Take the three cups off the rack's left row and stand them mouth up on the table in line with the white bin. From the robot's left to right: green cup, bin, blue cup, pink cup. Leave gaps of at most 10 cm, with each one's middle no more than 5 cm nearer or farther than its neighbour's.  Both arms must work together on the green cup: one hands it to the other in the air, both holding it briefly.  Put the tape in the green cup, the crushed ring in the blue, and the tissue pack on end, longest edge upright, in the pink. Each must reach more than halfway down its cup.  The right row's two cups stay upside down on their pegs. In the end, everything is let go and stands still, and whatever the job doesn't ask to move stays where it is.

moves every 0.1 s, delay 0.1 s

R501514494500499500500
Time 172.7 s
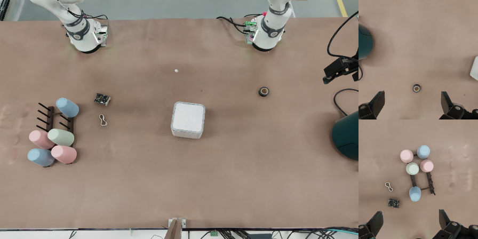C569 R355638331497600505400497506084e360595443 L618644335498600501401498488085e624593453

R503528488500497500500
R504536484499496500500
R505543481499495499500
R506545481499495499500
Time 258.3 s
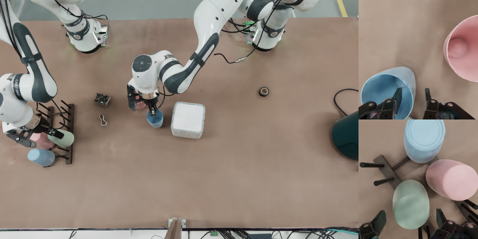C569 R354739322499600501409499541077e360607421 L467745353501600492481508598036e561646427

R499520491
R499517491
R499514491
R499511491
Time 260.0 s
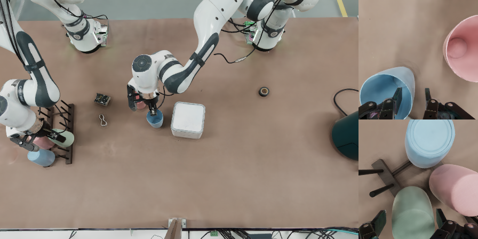C569 R354744319500600500409500541077e360610417 L467745353501600492481508598036e561646427

R500499503
R500499503
R500499503
R500499502
R500499502
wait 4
R500498501500500500460
R500498501500500500460
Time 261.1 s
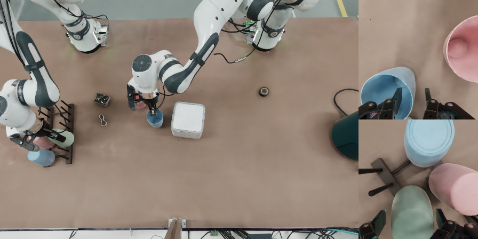C569 R354744319500600500409500541077e360610417 L467745353501600492481508598036e561646427

R500498501500500500460
R500498501500500500460
R500498501500500500460
R500498501500500500460
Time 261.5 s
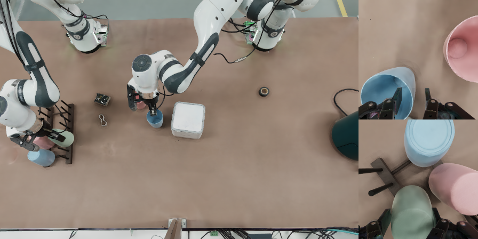C569 R354744320500600500409500541065e360610417 L467745353501600492481508598036e561646427

hold
hold
hold
hold
R500498501
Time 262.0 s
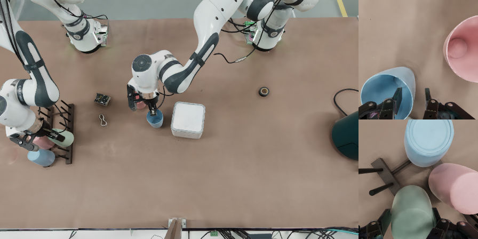C569 R354744320500600500409500541065e360609417 L467745353501600492481508598036e561646427

R500495501
R500492501
R500492500
R500491500
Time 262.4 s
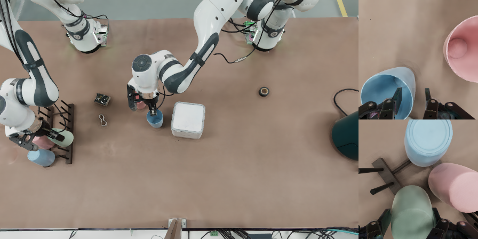C569 R354742320500600500409500541065e360609418 L467745353501600492481508598036e561646427

R500491500
R500491500
R500492500
R499492500
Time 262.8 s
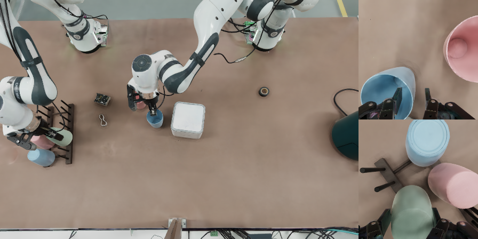C569 R354739320500600500409500541065e360608419 L467745353501600492481508598036e561646427

R499492500
R499491500
R499492500
R499492499
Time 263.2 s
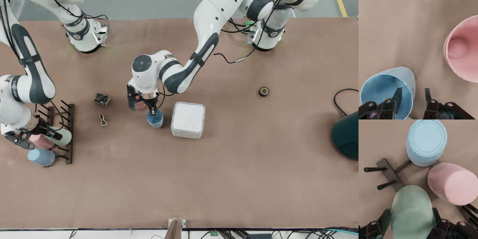C569 R354737320500600500409500541065e360607421 L467745353501600492481508598036e561646427

R499492499
R499491499
R499492499
R499494499
